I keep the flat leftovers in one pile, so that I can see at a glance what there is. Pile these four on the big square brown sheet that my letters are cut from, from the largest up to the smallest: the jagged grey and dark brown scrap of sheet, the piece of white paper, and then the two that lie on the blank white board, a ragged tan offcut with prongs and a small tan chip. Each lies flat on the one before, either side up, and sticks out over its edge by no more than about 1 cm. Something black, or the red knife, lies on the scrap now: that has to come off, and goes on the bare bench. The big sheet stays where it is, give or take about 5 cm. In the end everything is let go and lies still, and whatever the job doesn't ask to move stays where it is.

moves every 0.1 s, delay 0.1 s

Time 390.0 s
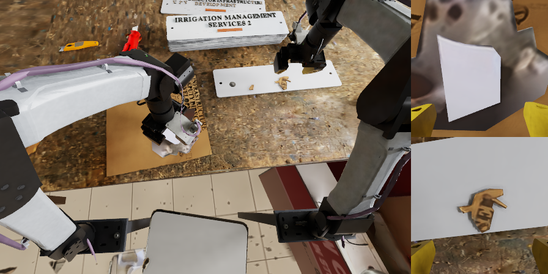C569 R574624358500599512600499503082 L473631307498600498449498414074

L459463498502480494500
L464472495500482494500
R500503500 L465475493499482494500
R501505500 L465476494499482493500
R500507500 L468477493499484493500
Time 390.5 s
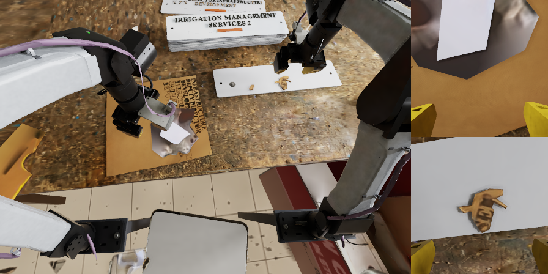C569 R574624358500599512600499503082 L458620309503600502470502405074

R500515501 L466475493500483493500
R500522502 L466474493500483492500
R500525502 L469477493500484493500
R500528503 L468476493499483492500
R500528504 L468476493499483492500
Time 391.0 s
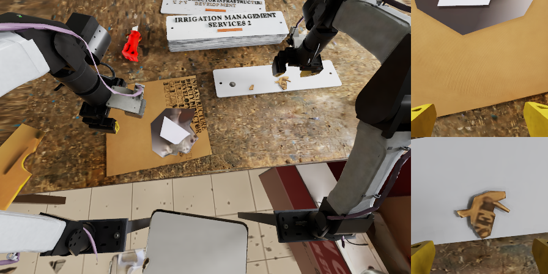C569 R574628358500599511600499503082 L443614309507600503492504400074

R500525505 L471476494500484492500
R500522505500500500500 L469472496501484492500
R500519504 L469468498502483491500
R500516503 L472469499503485491500
R500514502 L473470498502485492500
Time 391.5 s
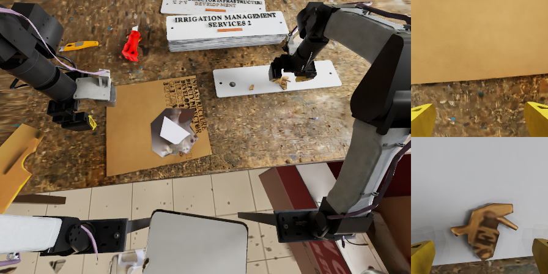C569 R574636360500599511600499503082 L428609309513599503516501401074

R500512500 L478472496502487492500
R500512499 L480474496502488492500
R500511499 L486478496501491493500
R500510499 L490481496501493494500
R500510499 L493483497501494494500
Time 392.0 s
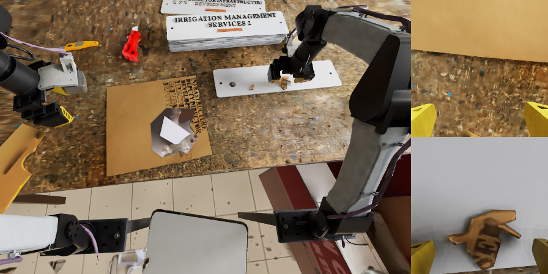C569 R574638360500599512600499503082 L417602309517598506532501405074

R500510498 L493486498500494495500
R500510498 L493488499500495495500
R500510498 L495489499500496495500
R500509498 L497490499501496495500
R500509498 L497490499501496496500
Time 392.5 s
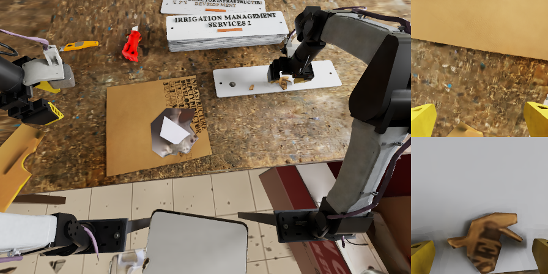C569 R574638360500599512600499503082 L414600308519598507538499408074

R500508498 L496489499501496496500
R500508497 L496489500501497496500
R500507498498500500495 L499491500501497496500
R500506498499500500495 L501492500501498496500
R500505498499500500494 L503493499501499496500
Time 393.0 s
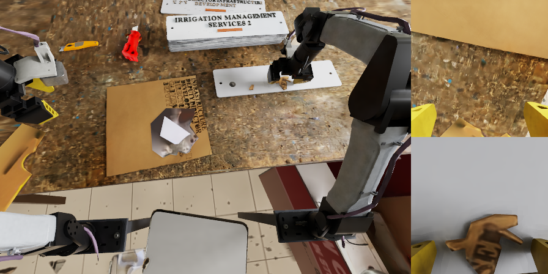C569 R574639360501599512600499503078 L411599308520598507541498409074

R500505498498500500494 L503493500501499497500
R500505497498500500494 L502493500502499497500
R500505497498500500494 L502493500502499497500
R500505497498500500494 L502493500502499497500
R500505497498500500494 L502494500
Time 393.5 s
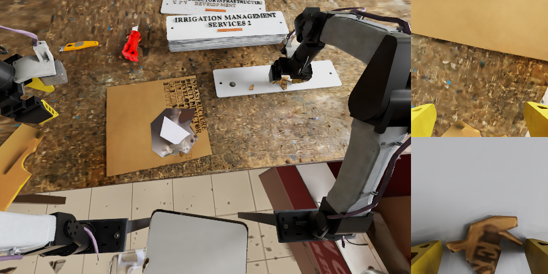C569 R574639361501599512600499503068 L412598308521597507542498409074

R500505497498500500494 L501496500
R500505496498500500494 L501498499
R500505496498500500494
R500505496498500500494
R500505496498500500495
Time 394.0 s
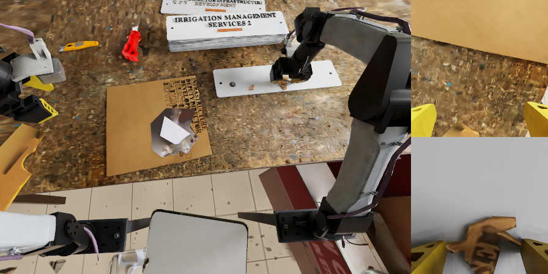C569 R574639361501599512600499503062 L412597308523597508542498409074

R500505496498500500507
R500505496
R500505496
R500505496
R500505496
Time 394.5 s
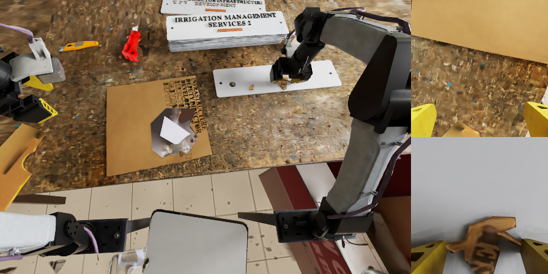C569 R574639361501599512600499503061 L412597308523597509542498409074

R500505496
R500505496
R500505496
R500505496
R500500496
R500494496
R498481495
R495468495
R483464490499493500500
R470463488501486500500
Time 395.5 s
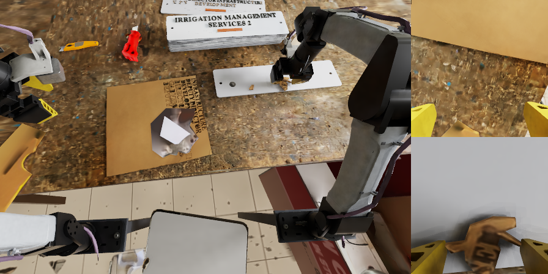C569 R574638359501600509600499503061 L412597308523597509542498409074

R450468478501477500500
R437468471502470500500
R430468468503467501500
R428469469504466502500
R430472470505466503500
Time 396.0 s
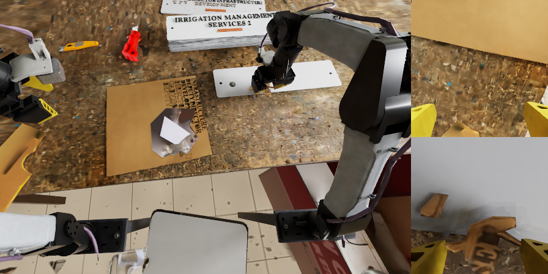C569 R553636348500600503594499534061 L412597308523597509542498409074

R430474470505466503500
R430474471505465504500
R428473472505465505500
R428473471505465506500
R428473471505466506500
